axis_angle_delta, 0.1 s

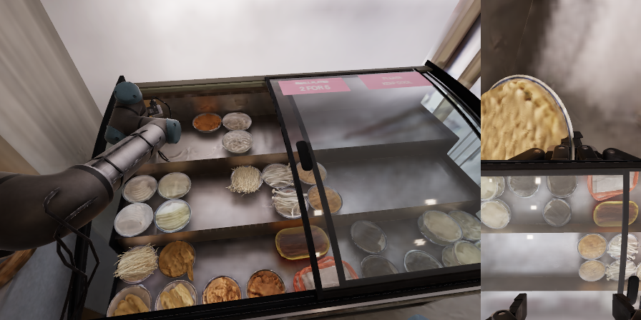R 373 -471 616, 47 -1 -88, 1 100 -1, 87. L 938 371 262, 42 15 -90, -84 -31 -45, 6. Camera 135 52 923, 67 -8 -74, -12 -99 0

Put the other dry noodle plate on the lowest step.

right gripper: 8.8
left position: -0.1 -0.1 0.3; rotation: 0.11 -0.98 -0.16 0.2; gripper: 0.0
